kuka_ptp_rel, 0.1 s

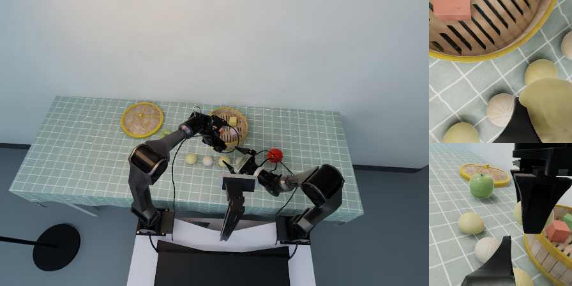R joints 43 98 -19 -8 -61 -12, 255 -16 140, 61 76 -22, 79 -57 23, 76. L joints -34 103 -77 -14 56 11, 308 49 120, 5 -28 -96, -62 -76 19, 44. Camera -168 43 1024, 48 2 -88, 6 -100 1

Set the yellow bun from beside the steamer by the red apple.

R: GRIP(76.3)
L: PTP_REL {A1 -0.30, A2 -0.25, A3 0.27, A4 -0.27, A5 -0.14, A6 0.03}
L: GRIP(39.5)
